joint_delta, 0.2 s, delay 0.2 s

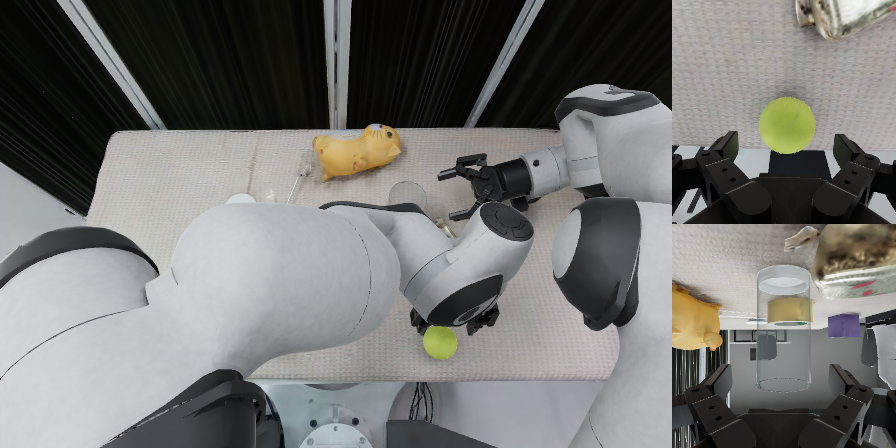R joints -9 43 -15 -100 63 80 -16, 542 -233 123, -14 94 -30, -99 -15 1, 85. L joints -18 29 -38 -120 6 133 -103, 279 -214 85, -28 1 -96, 0 -100 -1, 85. Camera 179 1 848, 38 -1 -92, 0 -100 1

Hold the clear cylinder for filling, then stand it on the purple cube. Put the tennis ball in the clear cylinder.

R541469520423532571481500 L479538520492514546491500
